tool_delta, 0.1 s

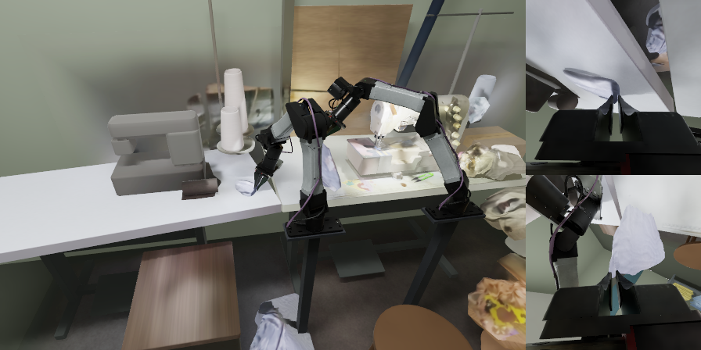R 223 527 1030, -67 70 -26, 74 64 -21, 7. L -30 746 1001, -33 94 -1, 85 29 -44, 9. Camera 767, -1 57 82, 100 1 0

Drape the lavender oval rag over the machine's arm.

R502502503499500500493 L500500500500500500491
